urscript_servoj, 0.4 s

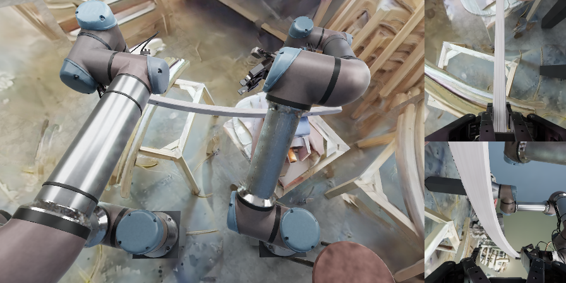R joints 72 -41 68 -33 -55 -92, 532 -98 264, -58 81 -9, -15 0 99, 68. L joints 78 -101 111 -103 -88 -102, 439 279 366, 5 4 -100, -100 -1 -6, 23. Camera -34 14 1018, 41 1 -91, -1 -100 -1
servoj([1.2536, -0.7225, 1.1832, -0.5750, -0.9596, -1.6131]) # right
rq_move(57) # right
servoj([1.3571, -1.7545, 1.9387, -1.7951, -1.5294, -1.7841]) # left
rq_move(187) # left

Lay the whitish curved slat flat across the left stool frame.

servoj([1.4922, -0.4220, 0.7872, -0.3489, -1.0103, -1.7362]) # right
rq_move(56) # right
servoj([1.5674, -1.7202, 1.9111, -1.8088, -1.5150, -1.5772]) # left
rq_move(255) # left
